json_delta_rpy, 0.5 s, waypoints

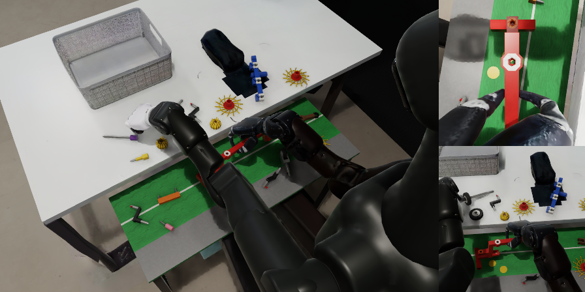R 455 37 1, -9 37 -92, 98 22 -1, 16, tips 1 91 166, -1 129 182, -14 93 121, -32 100 124, -51 106 119. L 634 231 57, 18 -27 -95, 84 54 0, 25, tips -4 99 163, -4 148 168, 12 111 112, 28 109 113, 48 110 110. Camera -14 345 882, 48 -26 -84, -47 -88 0

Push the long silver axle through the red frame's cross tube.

{"right": {"position": {"x": 0.5, "y": 1.4, "z": 2.1}, "rotation": {"roll": 0.1, "pitch": -0.2, "yaw": 0.1}, "grip": 0.00, "thumb": {"thumb_x": 0.0, "thumb_y": 0.1, "thumb_z": 0.0}, "index": {"index_x": 0.0, "index_y": -0.3, "index_z": -0.1}}, "left": {"position": {"x": 4.0, "y": -9.3, "z": -26.3}, "rotation": {"roll": 0.3, "pitch": 0.1, "yaw": 0.1}, "grip": 0.33, "thumb": {"thumb_x": 0.0, "thumb_y": 0.7, "thumb_z": -0.2}, "index": {"index_x": 0.0, "index_y": -0.7, "index_z": -0.1}}}
